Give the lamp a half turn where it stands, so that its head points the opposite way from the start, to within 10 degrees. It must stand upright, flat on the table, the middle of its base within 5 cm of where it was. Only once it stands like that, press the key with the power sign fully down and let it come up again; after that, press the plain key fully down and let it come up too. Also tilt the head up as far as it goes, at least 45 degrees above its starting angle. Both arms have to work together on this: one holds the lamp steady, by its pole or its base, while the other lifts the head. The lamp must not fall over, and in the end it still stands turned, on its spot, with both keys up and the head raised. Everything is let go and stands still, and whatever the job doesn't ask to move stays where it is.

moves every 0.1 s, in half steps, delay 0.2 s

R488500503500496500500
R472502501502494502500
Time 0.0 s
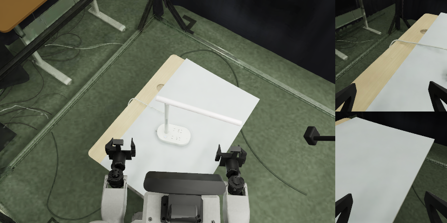C565 R577815353505537593600501495089e561801195 L450812361502537593600501498089e451802202

R446500505504486502500
R428500508504480502500e526500501
R440502507502482500500e528502503
R446502509504482498500
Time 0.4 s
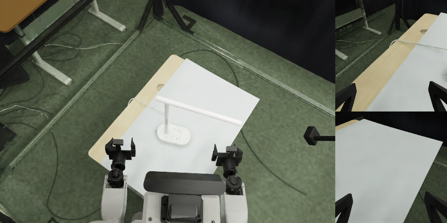C565 R567815354496535593600502504089e563802195 L450812361502537593600501498089e451802202

R438500511506480500500
R428504512506478502500
R450502504502484502500
R456502506504484500500
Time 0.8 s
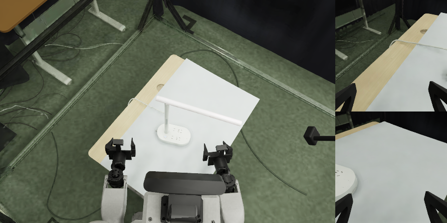C565 R556815356485533593599501516089e567802197 L450812361502537593600501498089e451802202

R442502509506478500500
R433504513506476500500
R427502514506472502500
R431500515508470502500
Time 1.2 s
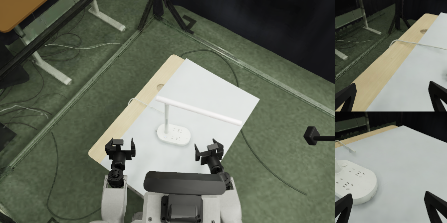C565 R543816358469530590595501532089e572804201 L450812361502537593600501498089e451802202

R447502513506476500500
R447502515504480500500
R437500515506478502500
R448502509504482502500
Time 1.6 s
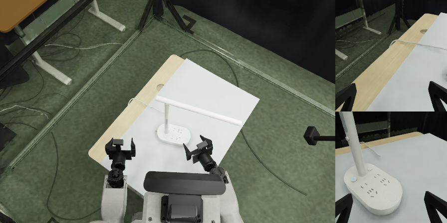C565 R531816361454526585588500548089e576806208 L450812361502537593600501498089e451802202

R461500514502494500500
R465502514
R461504512
R458506504
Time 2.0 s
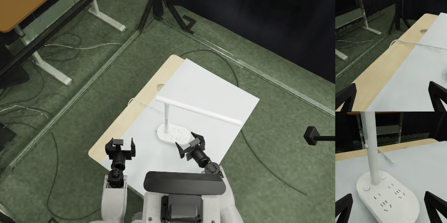C565 R523816364448524582584498554089e576807214 L450812361502537593600501498089e451802202

R472502507
R480504509
R486504509
R486504507
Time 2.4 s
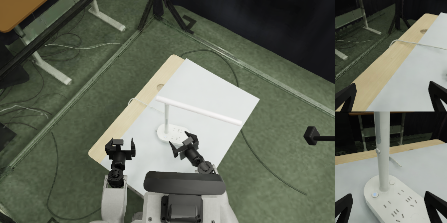C565 R515816365446523581583499556089e573808216 L450812361502537593600501498089e451802202

R484504505
R486504501
R488504503
R490504506
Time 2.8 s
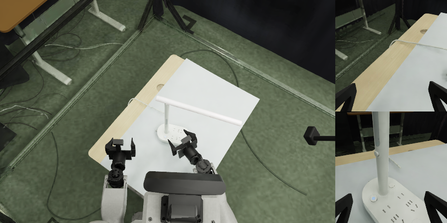C565 R513817367447523581583499555089e571809218 L450812361502537593600501498089e451802202

R490504504
R494502500
R498502496
R498504496
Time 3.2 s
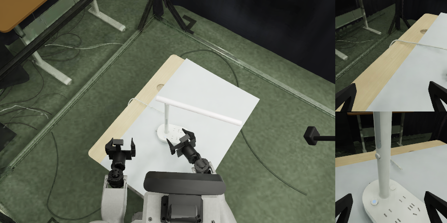C565 R512817368447523581584499555089e570809219 L450812361502537593600501498089e451802202

R498502496
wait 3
R492504508
R485506515
R469514530500498500484
R462514546502498500484
R463512552502498500471
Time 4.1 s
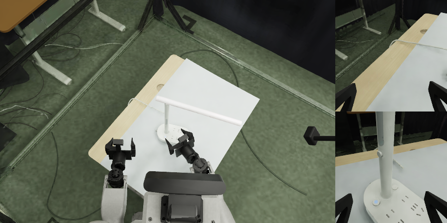C565 R510819369447524581584500555085e568809221 L450812361502537593600501498089e451802202

R466508548502498500481 Le484500499
R474504539502498500477 L506496504500504500500e474500503
R482506533502500500489 L508492508500510500500
R487502523502500502489 L525482515502520498500
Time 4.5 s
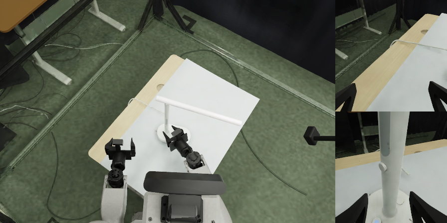C565 R502822378446525580583499556047e564811230 L449812361501537593600501498089e449802202

R491502512 L537472522502528496500
R494498506500500500462 L541464528504536496500
R498500502500500500464 L544460532504540496500
R498498500500500500479 L542462532504540498500
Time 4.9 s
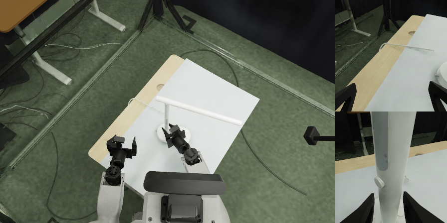C565 R501823382446524581583499556022e562811233 L456808364520536591598498480089e440803207

R500498500502500500479 L540466530504538498500
R498498498502494500479 L541470526504540496500
R498496496500490500490 L539472526502540496500
R496484492500480500490 L535472526502540498500
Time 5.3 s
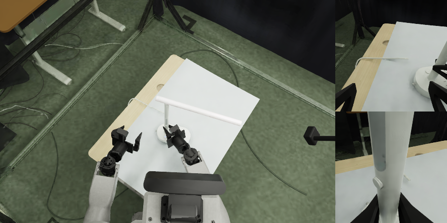C565 R501823382446524581583500556022e563811234 L464802368543533584590496456089e428804216

R498476490502472500490 L535470526504538498500
R497480488502464500490 L533472524504538496495
R500478490502462500490 L533474522504540496495
R502480492504462500490 L531476520504540496500
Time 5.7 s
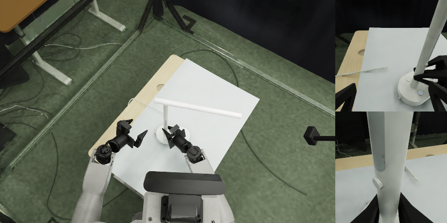C565 R499823379434526571574501568022e568811237 L472797372566531569573494432088e416802230

R506482492506462500490 L529476521504538496500
R506482492506462502490 L527476521504538496500
R504482492506462502490 L527478519504538496500
R506482494506462502490 L525478519504538496500
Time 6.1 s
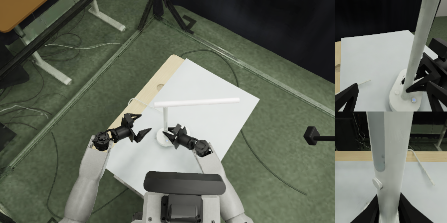C565 R499823375416526547550502587022e581809246 L481793374586526544548492412084e407800247

R506482494504462502490 L523478517506538496500
R508482494504462502490 L523480515504538496500
R510482496504462502490 L521482515504536496500
R510480498504462502490 L521482515504536496495
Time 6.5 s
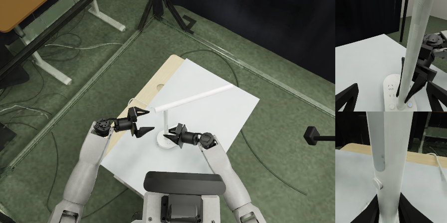C565 R499823372407526526528502596022e588807255 L486790375595523522524493403084e404797261

R512480497504462504490 L521482513504538494495
R512480499504462504490 L521482511504538494500
R512482497504462504490 L519484511504538494500
R512482499504462504490 L520484509504538494500
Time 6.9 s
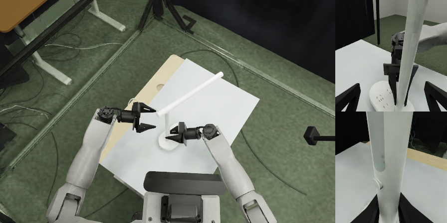C565 R501822368404526496497502600022e592803268 L490788376598520491492494400079e406793277

R510480500504462504490 L522486507504538494500
R510490503502466504490 L520488505504534494500e507468570
R506496506502472504490 L516490505504528494500e495462562
R502500506502478504490e509472552 L508492504504522498500
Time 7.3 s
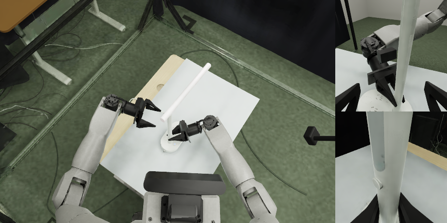C565 R504823365408526471470501595022e593799279 L495786375592515465465496406079e409789291

R500502504500488502490e520474539 L497490510502512500500
R508504504500488500490 L500492506500510498500e486470531
R516508505502486500490 L506498500502514496500e482466535
R512510499502482500490 L504502498502518500500
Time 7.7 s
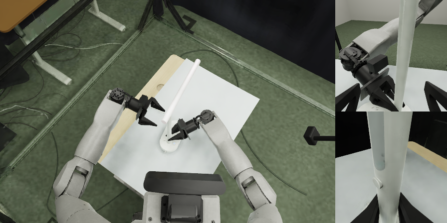C565 R502823365412524460459500591022e593795288 L496785375588515455455498411079e410785298

R508512506502488498490e514474537 L496492508502512498500
R506512504502490498490e524470535 L502490508502510496500e492470530
R512512501502490498490 L506496500502510498500e486466531
R516510503502494498490 L502500500502506502500
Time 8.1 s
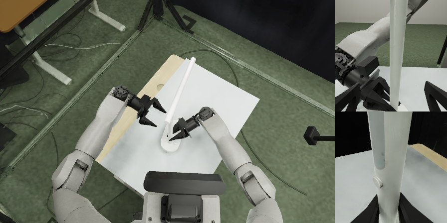C565 R503823364416523450449500586022e593792293 L497785374583513445445500417079e409780304

R512510501 L494494508
R508510502e510494503 L494498506
R508510502e510494503
R510510501
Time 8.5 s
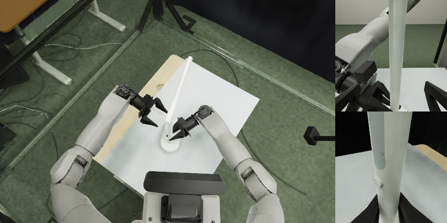C565 R504823365418522448447500585022e594790296 L498786374581514442442499419079e408777307

R508508502
R506510500
R506508500
R506508500502500498529 L506502494
R506508500502500498529 L513502487
R506508500502500498525 L529506475500500500483e482488499
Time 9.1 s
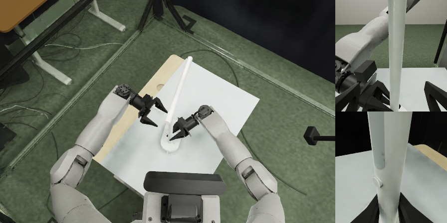C565 R504823365418523448446499584023e595789297 L498786374581514443442499419079e407777307

R496492500498502502506e525480515 L542508460500502500483e478488497
R498488504e527474523 L538508460500504502477
R514494509 L535500470502500500487
R532486532502508500500 L533500476500500500484
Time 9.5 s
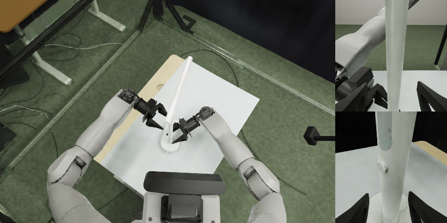C565 R505826363418524448447501585049e597788297 L504788368581514442442499419058e405776306

R540490536502512498500 L529502477500502500492e490490504
R548498534500516496500e546474506 L519504485500500500493e486484509
R552500533500518496500e552472503 L513502489
R551504527500518494500 L500492502502500500463
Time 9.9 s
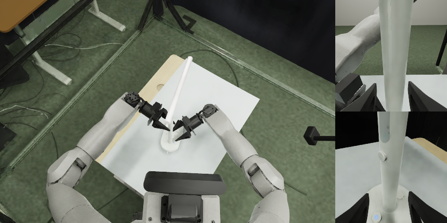C565 R510824368416526452450499587049e601785299 L510788364581513443442499418038e405776306

R544494532502520496500 L498494504502500500464
R535496522500518496500 L500496502500500500478e489482511
R527498515500516496500 L502496502500500500480e487478513
R522502509500516494491 L500488506502494500480
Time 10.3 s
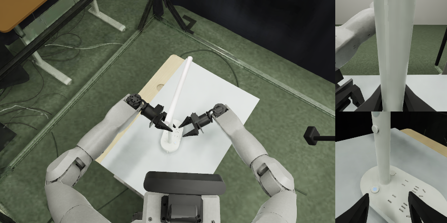C565 R521825375412530464463501593049e610781297 L511789363581513442442499419021e403774306

R520504507500516494491e535490482 L502492504502490500480
R520502505500516496486 L508484502500480498490
R522502507500518496492 L510476500500472498490
R516502503498516496487 L512476497500464498490
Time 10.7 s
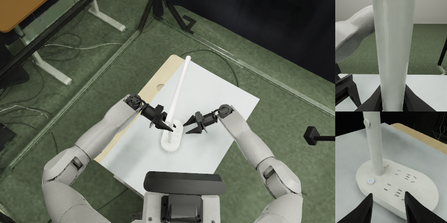C565 R525826378410534473472501596038e614780294 L511789363583515447446499416021e400773306

R512506499498514496492 L512476499500462496490
R512506501500514496487 L514480501500462494490
R510502503500516496492 L516480501500462494490
R510502501498516496489 L520480501502462496490
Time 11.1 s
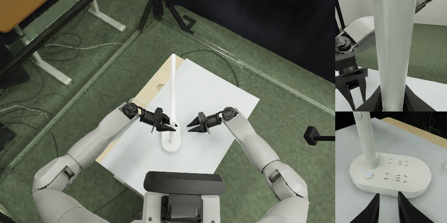C565 R529827379408537484483501599019e620779290 L513789365595516473473498404021e392773296

R510504500498514498494 L520480499502464496490
R506506500500514498489 L518480501502464494490
R504506500500514496493 L518480503502462494490
R502504498500512496500 L518480503502462494490
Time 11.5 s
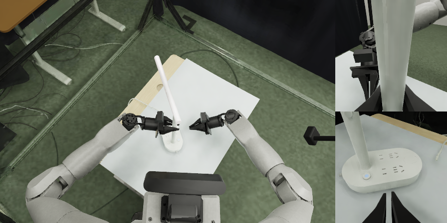C565 R531827380408539493493501600003e623779287 L516789366599517498498498400021e388775289

R502504498500512498500 L520480503502462496490
R500504500498512498500 L520478505502462496490
R498506498498512496500 L520478505502464494490e518534463
R494504496500512496500 L520478505504464494490e526540465
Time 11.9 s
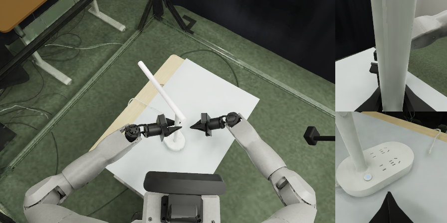C565 R533828381409542502502500600000e625779284 L519789369594517530531499405021e387779280

R492502496500512498500 L524478505504462492490
R490504497498512498500 L526478501504464494490
R490506497498512498500 L522476505504464494490
R484502495500510498500 L518488507504462494490
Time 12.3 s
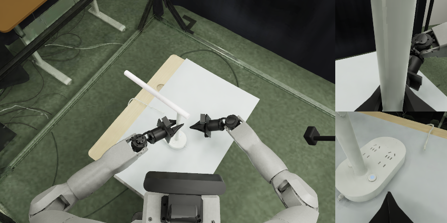C565 R532829382411544509510500600000e627780281 L520789372583517552553499415021e391785274

R482502495500510498500 L516500509504462494490
R478502495498510498500 L516508507504466496490
R476502495498510498500 L516516505502470498490
R474504495500506498500 L514514501500480498490
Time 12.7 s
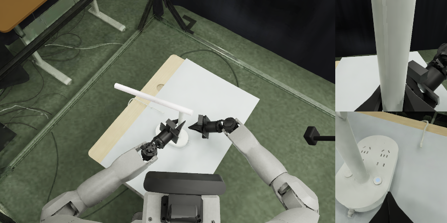C565 R530830382413547516518499598000e627781279 L521789376564514576577500436022e401793269

R474504493 L512508497500490498490e531520484
R474504495 L510506496500496500490e519514489
R478500495 L510508494
R482500497 L508506496
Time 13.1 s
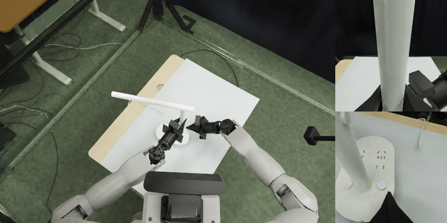C565 R528831382414548519521498598000e626781278 L522789377555512582583500444021e407797266

R480504495 L508504496
R482504495 L506504496
R484506495 L506504496498500500540
R488506495 L504504498498500500540
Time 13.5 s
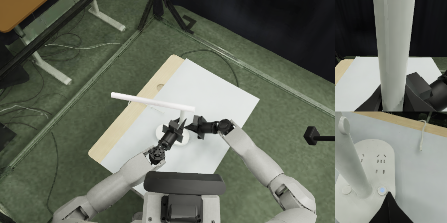C565 R525831382414547519521498598000e625782279 L522789377555512583583499445021e408798265

R490506497 L504504498498500500535
R492504494 L502498500500500500514
R492502494
R492502496
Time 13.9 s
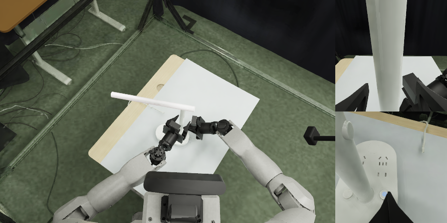C565 R524831381414547519520498598000e624783279 L522790377555512583583500445059e408798265

R494502496
R494500496
R494500496
hold
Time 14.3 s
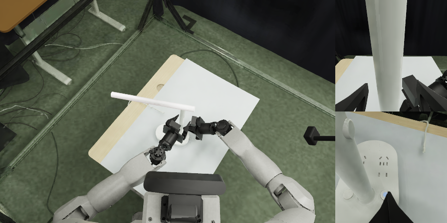C565 R523832381414547519521498598000e624783279 L522790377555512583583500445059e408798265

hold
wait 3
R496496500 L498500494
R490494499 L494498490
R488500499 L487496481
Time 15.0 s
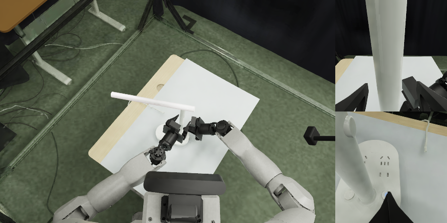C565 R523832381414547519521499598000e624783279 L522790377555512583583500445059e408798265

R486504497500496502500 L481492471
R486508499 L474490465
R488508499 L474490467
R494508502 L479488471
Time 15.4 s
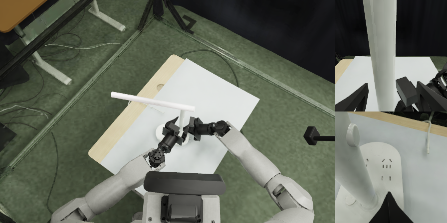C565 R520833380413547517520500598000e623784279 L521788372555512582583500444059e405797263

R500504502 L485492485
R500506502 L487494489
R500508502 L489492489
R502510500 L487490489
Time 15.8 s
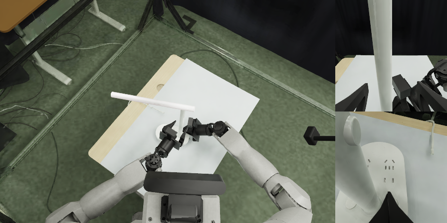C565 R519834380413547517520500598000e622784280 L519786368555512582583500444059e401796259

R500510500 L487490489
R502506500 L490496493e497500486
R502508500 L492496494e499502488
R502512500 L494498494
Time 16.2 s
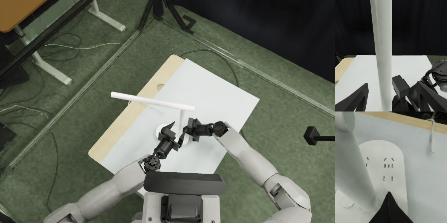C565 R519835380413547517520500598000e621785280 L517784366555512582583500444059e400795258

R504516500 L496496492
R504514500 L498496494
R504510500
R504510500
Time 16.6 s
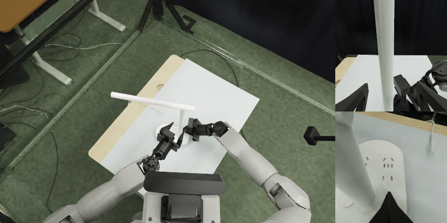C565 R519835380413546517519499598000e621785280 L516783365555513583583499445059e400795257

R504508500
R504508500
R504508500
R504508500
R504508500
R502508500
R504498500 L492498500502498498500
R504490500 L484496501
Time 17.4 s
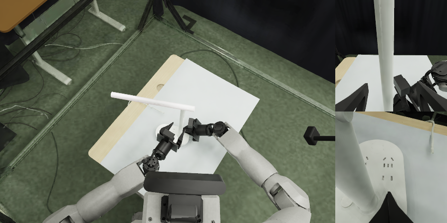C565 R519836380413545517519499598000e621785280 L516784365555513583583499445059e399795256

R514474495 L466492500508496496500
R522458491500502500500 L450488500512494495500
R537460482 L436488505514494493488
R539464476500504502500 L430488509514494493488
